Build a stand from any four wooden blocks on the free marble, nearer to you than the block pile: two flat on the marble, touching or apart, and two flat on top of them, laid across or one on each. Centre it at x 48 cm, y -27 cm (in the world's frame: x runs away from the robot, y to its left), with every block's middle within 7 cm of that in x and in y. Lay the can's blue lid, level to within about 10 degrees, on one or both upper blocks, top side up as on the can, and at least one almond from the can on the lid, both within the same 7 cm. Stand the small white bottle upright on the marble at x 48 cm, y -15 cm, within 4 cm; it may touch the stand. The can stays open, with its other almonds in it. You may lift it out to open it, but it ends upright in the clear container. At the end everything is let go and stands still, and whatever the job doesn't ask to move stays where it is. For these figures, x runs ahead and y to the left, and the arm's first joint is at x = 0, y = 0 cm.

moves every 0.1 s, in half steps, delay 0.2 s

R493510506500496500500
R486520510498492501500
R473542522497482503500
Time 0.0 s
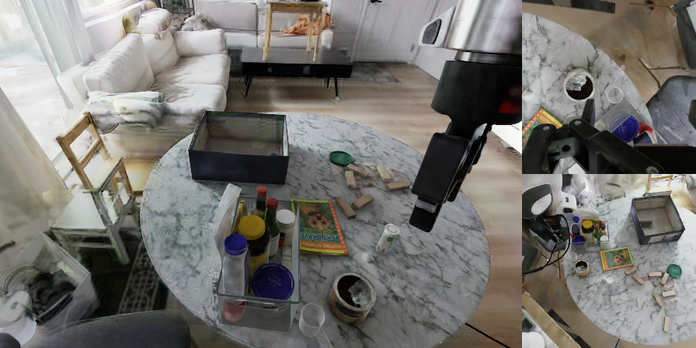C539 R553559308499598479428484432089e647479248

R458560535495474506500
R455562538495474506500
R448566542493472506500
R443566546493470506500
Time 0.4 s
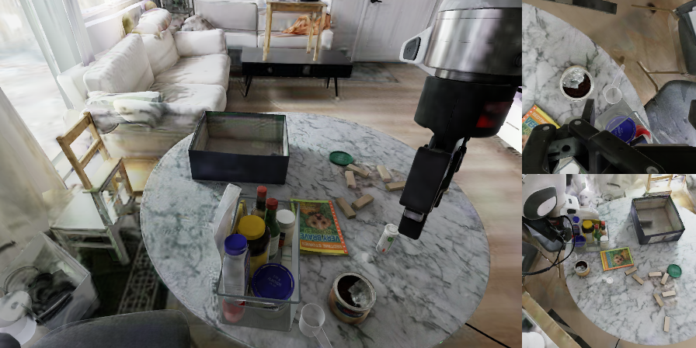C539 R552564309500597478432483428089e645479250

R439564549494468508500
R438568551494468508500
R436570552492468509500
R436570552492468507500
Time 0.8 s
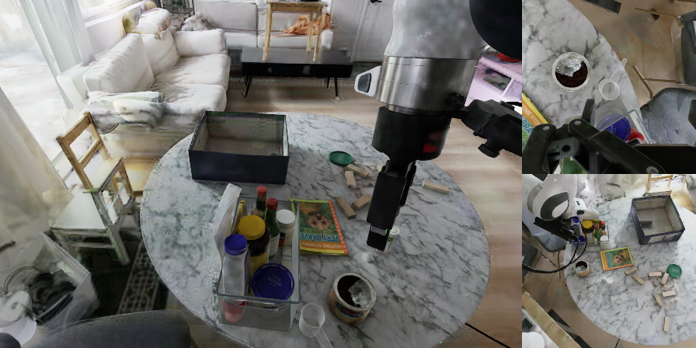C539 R545576315502597475445480419089e635480260

R434570553492468509500
R432570553494466508500
R434570553494466508500
R435570555494466508500
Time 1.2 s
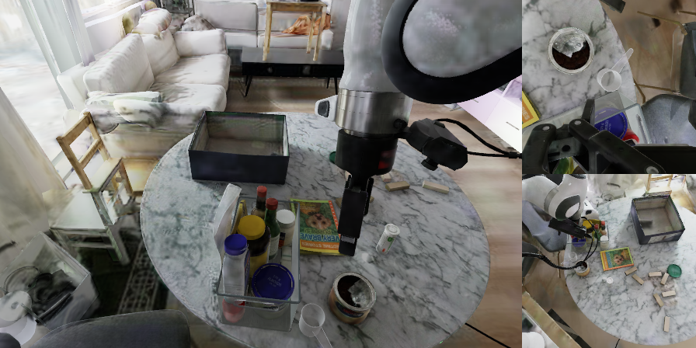C539 R539586320504596472458476413089e627483268

R437570554494466508500
R440566553496466507500
R447560547497474505500
R453550539499482504500
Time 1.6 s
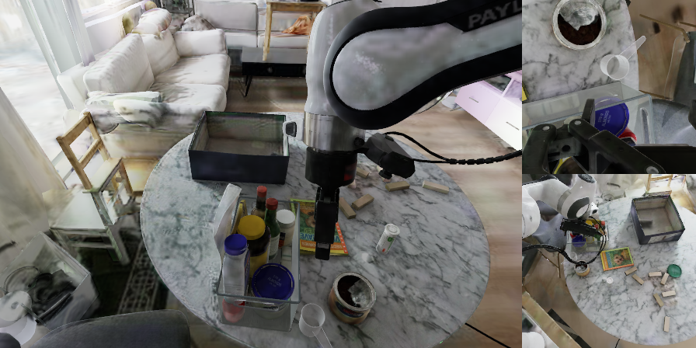C539 R531598326506595468475471408089e616490278

R460540533501488502500
R464530527502490501500
R470524525502492501500
R475516522502492501500
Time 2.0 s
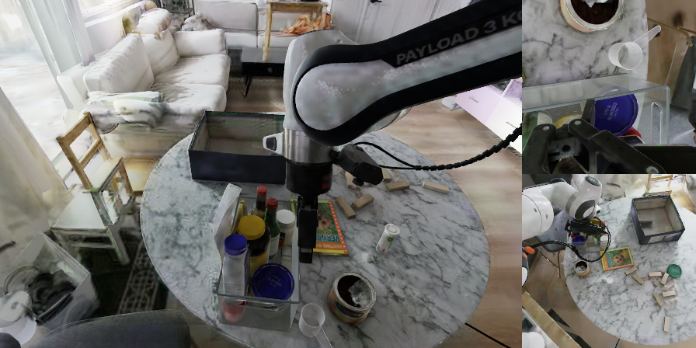C539 R526605329507594466483468407089e610495284

R478514519502494501500
R482514518504494501500
R482514516504496501500
R482516516
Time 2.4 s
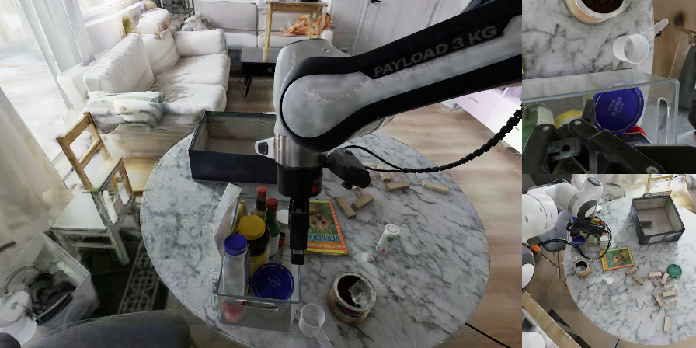C539 R523609331507594466485467407089e606498287

R484514515
R486510515
R487506514
R489502514
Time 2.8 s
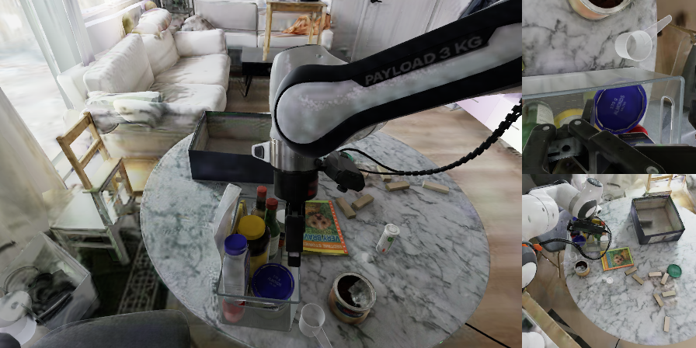C539 R522611331507594466485467407089e605500287

R491500513
R491500513
R493502510
R495502510
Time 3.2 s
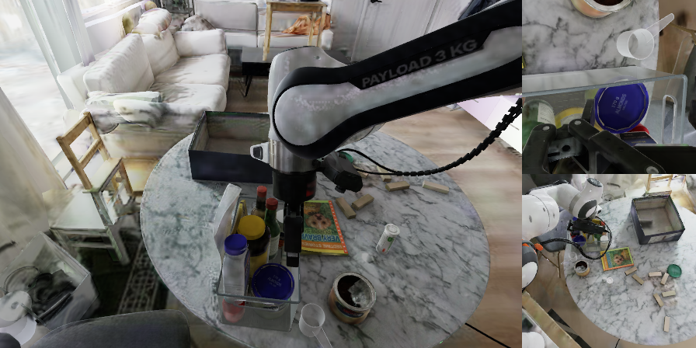C539 R521611331507594467486468406089e605500288

R495502510
R495502510
R494502508
R496502507
R496502507
R496502507
R496502507
R496502507
R496500507
R497500505
hold
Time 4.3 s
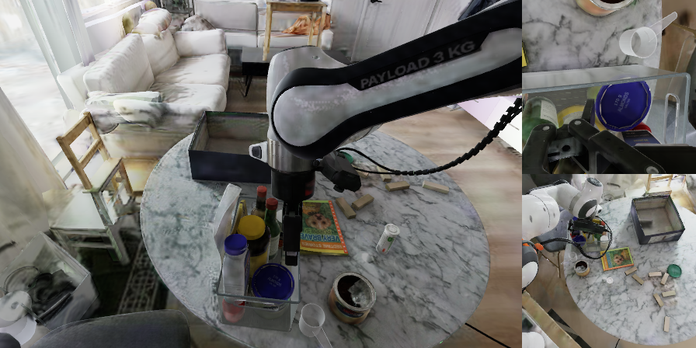C539 R520612332507594468486469406089e605501288

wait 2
R498514501500496500500
R496530499500494500500
R494554493500492500500
R494574487498492501500
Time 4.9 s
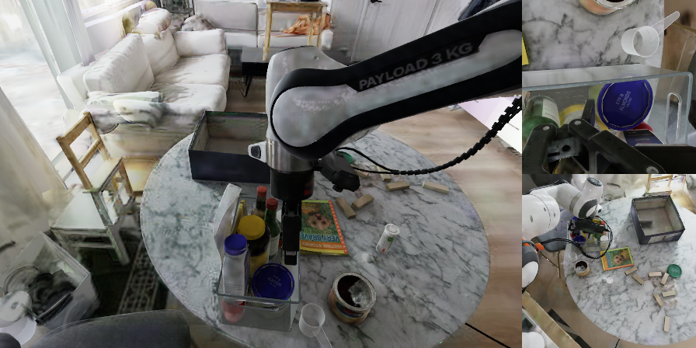C539 R520612333507594468486469406089e604501288

R499582482
R506582477
R509558481
R513546480
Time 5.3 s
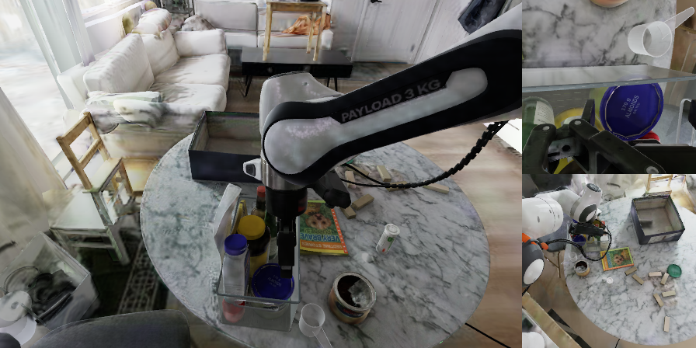C539 R519622331508594468490469406089e601505290

R513538480
R514526483
R514526483
R514526483
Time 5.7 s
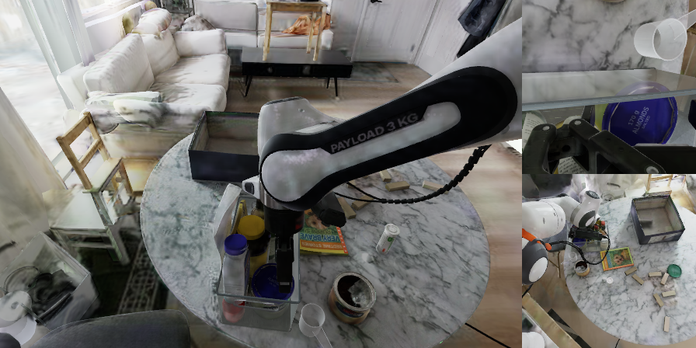C539 R519630329509594468490468406089e599507291

R513522486
R513520486
R513518486
R511518486
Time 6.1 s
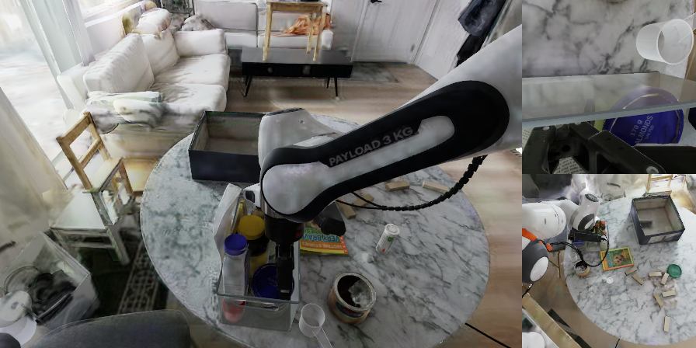C539 R519634328509594468491469406089e598508292

R511514486
R511516488
R511522486
R511522486
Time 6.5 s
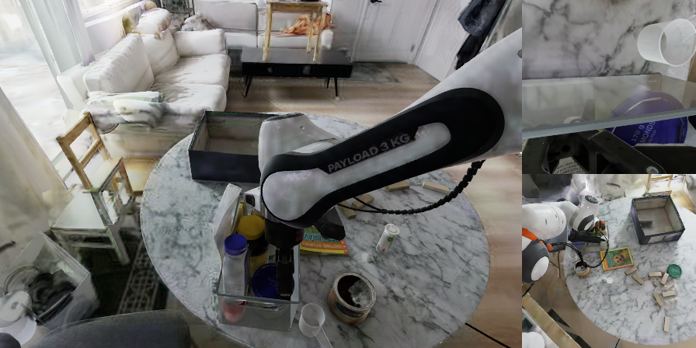C539 R519636327509594468491469405089e598509292

R511522486
R511522488
R511522488
R511522488
R511520488
R511520488
R511520488
R511520488
R512520490
R512520490
R512520490
R512520490
R512520490
R512520490
R512520490
R512520490
R512520490
R512520490
R512520490
R512520490
R510520491
R510520491
R510514491
R512510492
R512508492
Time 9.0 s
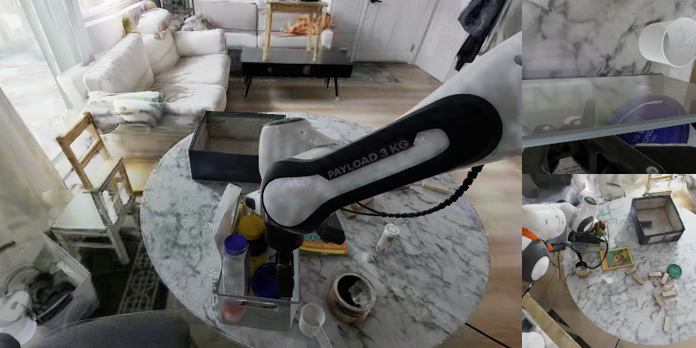C539 R519637327508595468491469405089e598509292

R512508492
R512508492
R512508492
R512508492
R512508492
R512508492
R512508492
R512508492
R512508492
R512508492
R512508492
R512508492
R508508491501502502500
R502508493502504506500
R496506493501506510500
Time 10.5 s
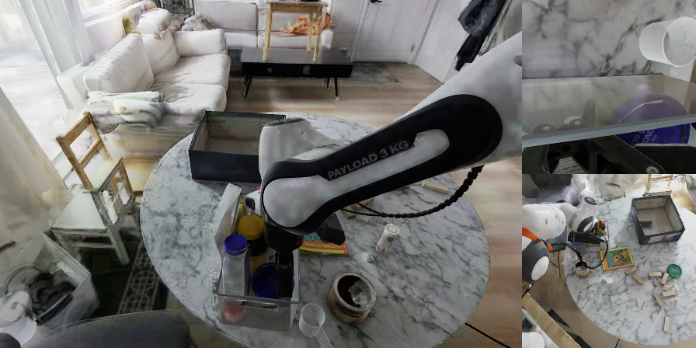C539 R519638327508595469491469405089e598509292

R490504495502506514500
R490500495500508515500
R493498496500508515500
R499494496499506511500
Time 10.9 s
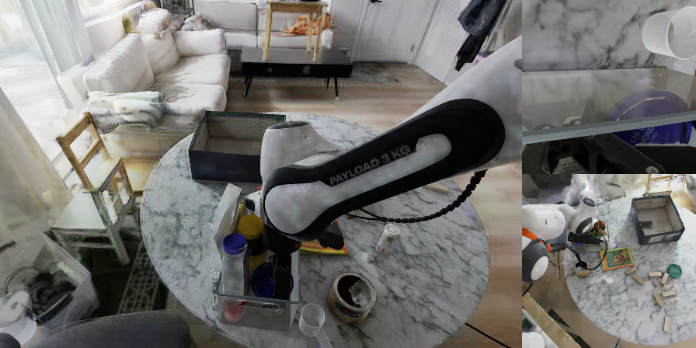C539 R517639327504596471492471405089e598508291

R505492496498504507500
R507492496497504505485
R507492496497504505485
R507492496497504505486
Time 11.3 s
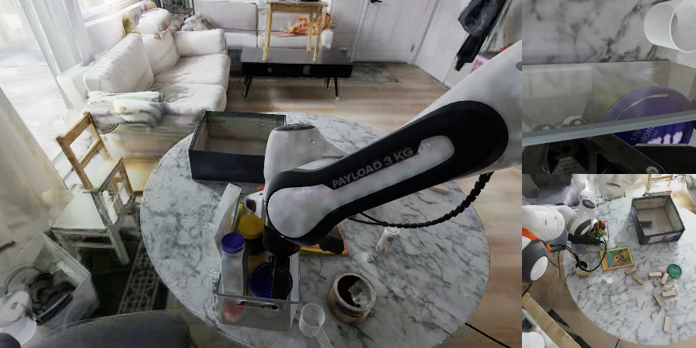C539 R515639327500596472491472404089e598508291

R507492496
R507492496
R507492496
R507492496
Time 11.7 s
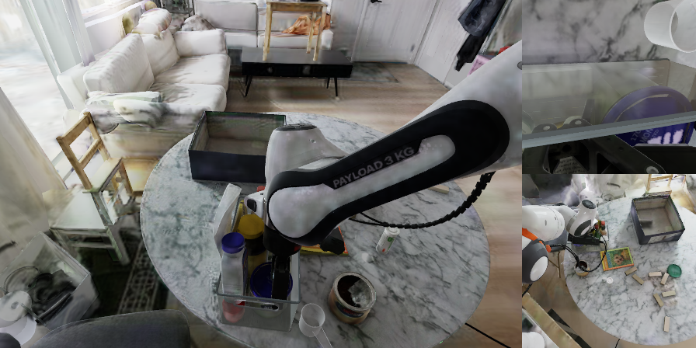C539 R515639327499596472491472404088e599508291

R507492496
R507492496
R508482498
R506470498
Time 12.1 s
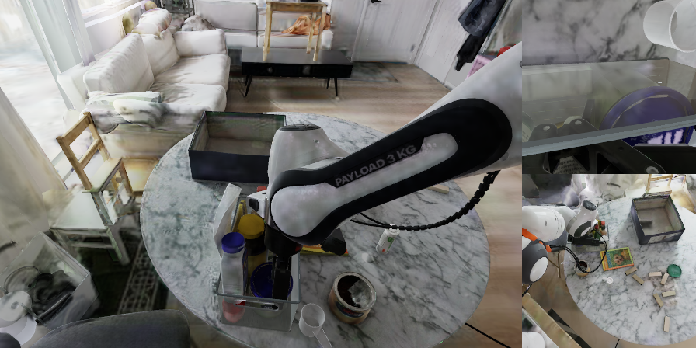C539 R516639327497596471491471405088e599507291

R502452499
R500434500
R499404498
R501382496
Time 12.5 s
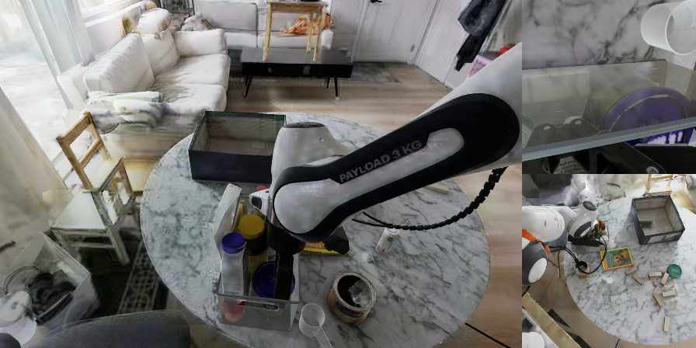C539 R516638327496596471490471405088e600506291

R500362494
R502348493
R500350494
R498356494
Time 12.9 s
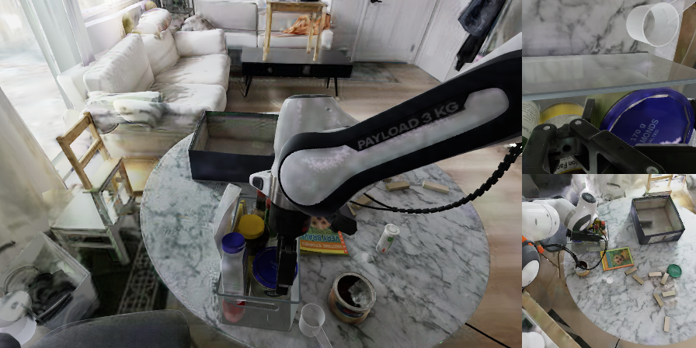C539 R516624327496596471491471405088e605500287

R497386497
R495414497
R494446500
R492468500498502494490
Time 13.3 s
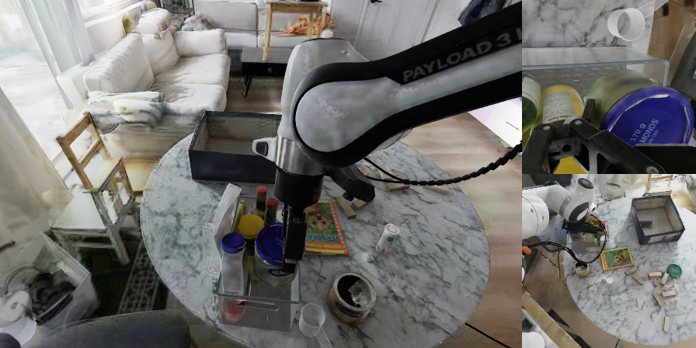C539 R517607326495596471492471405088e610494282

R492478502498502494490
R490480503
R490480503
R491480505
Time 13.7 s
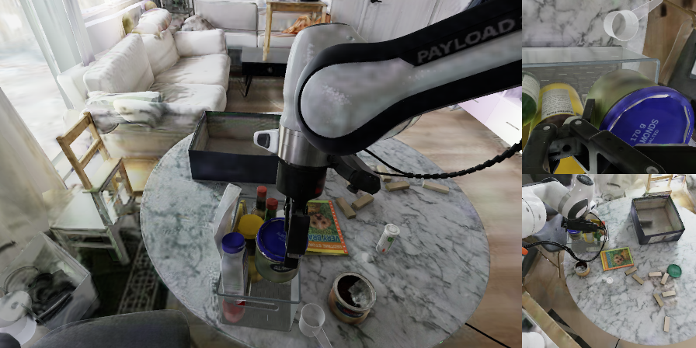C539 R517603326496596471492471405088e612493281

R491480505
R489480505
R489480505
R488480503
R488480503
R488480503
R489480505
R505480509499504496490
R518482513499506496490
R548486521499508496490
R572486525501510496490
R586484523501512498490
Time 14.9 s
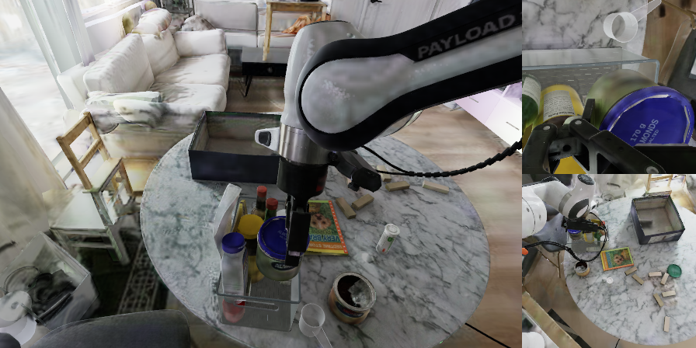C539 R519603327496595471491470405088e612493281

R595482520502512499490
R597480519502510501490
R598482521503510503490
R573484516503508503490
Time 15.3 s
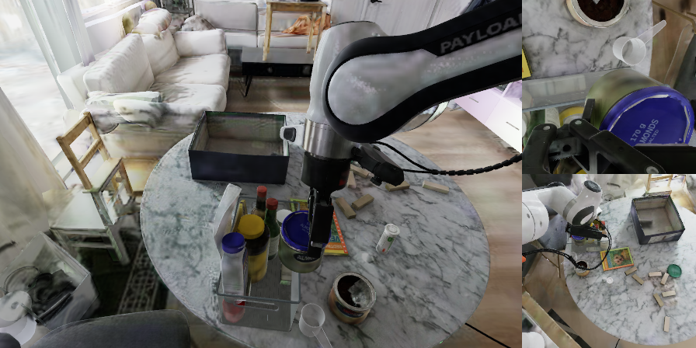C539 R530603331497595470484470406088e617490280

R572486519503508503490
R575488520505506503490
R582490524506508505490
R564490521506506505490
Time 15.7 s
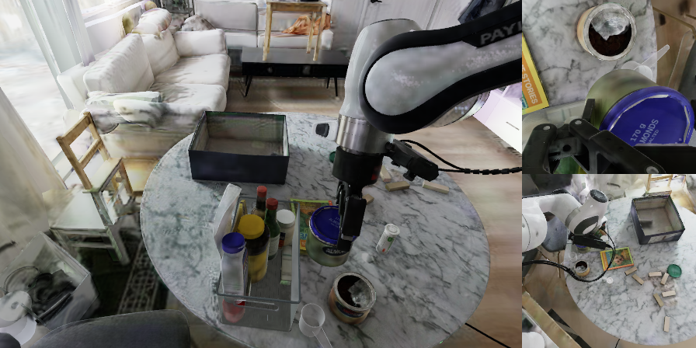C539 R543602334496595469479469407088e623487277

R569490522506508505490
R573490522506508505490
R582492524506510505490
R564490521504508505490
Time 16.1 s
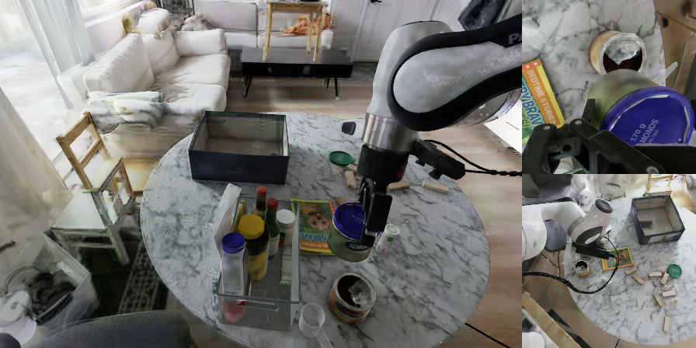C539 R554603337495595470474469408088e627485275

R567492522504508505490
R570492525506508505490
R579494529506510505490
R563492523506508505490
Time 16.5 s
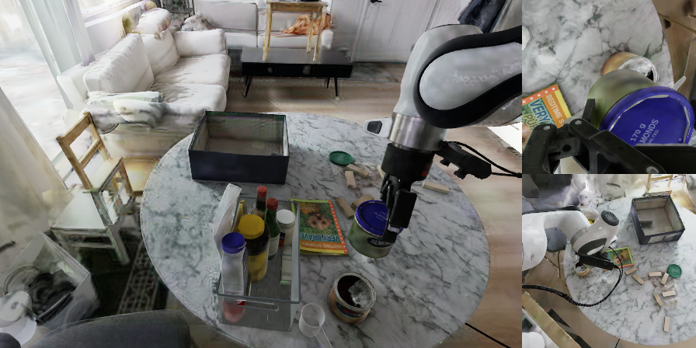C539 R566604340493595470470469410088e631483273

R567492524506508505490
R570492525506508505490
R579494529505508503490
R564492525505506503490
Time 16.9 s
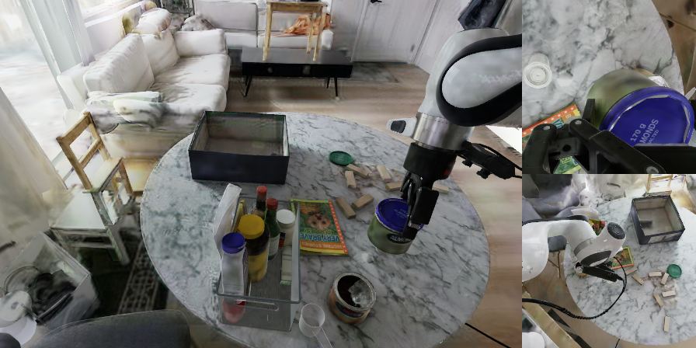C539 R577605343491595470465469412088e634482271

R569492528507506502490
R573494529507506502490
R584494532507508502490
R569494528506506500490
